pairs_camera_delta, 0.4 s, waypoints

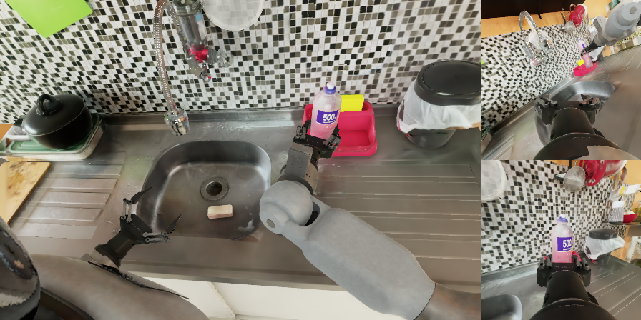R 212 -95 730, 45 -62 64, 89 30 -33, 59. L -188 104 738, 58 -61 55, 75 65 -7, 102. Camera 704, -13 -62 -78

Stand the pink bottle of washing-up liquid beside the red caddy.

R: position x=-83 y=-66 z=+76 rotation rx=-1.5 ry=-2.6 rz=-4.2 grip=-41 | L: position x=+0 y=+0 z=+0 grip=-1
